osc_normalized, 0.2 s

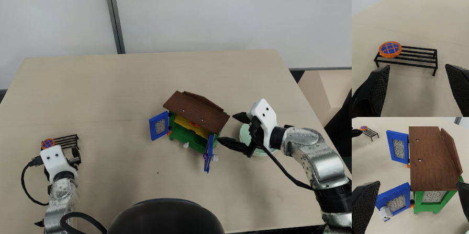R 351 -145 213, 54 74 -40, 81 -59 0, 81. L 370 312 73, 88 40 -27, 42 -91 2, 60. Camera 19 2 671, 63 -3 -78, -2 -100 2

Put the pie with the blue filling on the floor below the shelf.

[0.000, 0.000, 0.000, 0.000, 0.000, 0.000, -1.00, 0.021, 0.068, -0.035, 0.001, -0.002, 0.044, -0.49]
